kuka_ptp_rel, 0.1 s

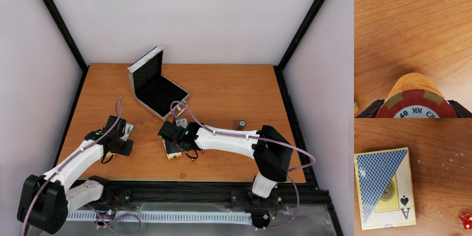R joints 65 98 69 -45 19 50, 208 -1 102, 40 9 -91, 19 -98 -1, 85. L joints -17 60 30 -40 -1 0, 207 241 66, 34 -10 -94, -29 -96 0, 40. Camera -175 4 934, 52 1 -85, 1 -100 -1

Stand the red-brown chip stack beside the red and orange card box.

R: PTP_REL {A1 0.44, A2 0.58, A3 0.65, A4 -0.23, A5 0.30, A6 0.36}
R: GRIP(86.0)
L: PTP_REL {A1 0.08, A2 0.29, A3 -0.72, A4 1.08, A5 0.05, A6 0.11}
L: GRIP(0.0)
